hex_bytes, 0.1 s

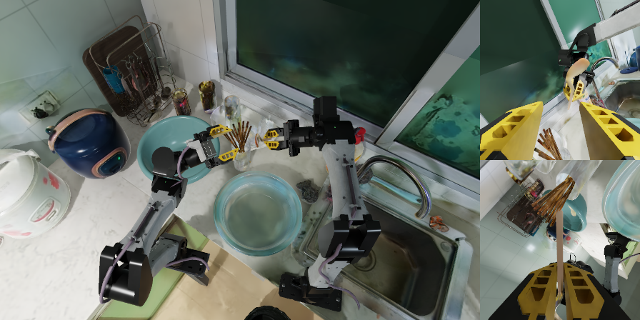R 79 658 457, -85 46 26, 7 58 -81, 7. L -29 609 420, 93 -21 31, 37 43 -82, 50. Camera 981, -1 86 51, 100 1 0

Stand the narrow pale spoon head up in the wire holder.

80C80A7F5803809807FFF8037F87FE8047F47FD78A
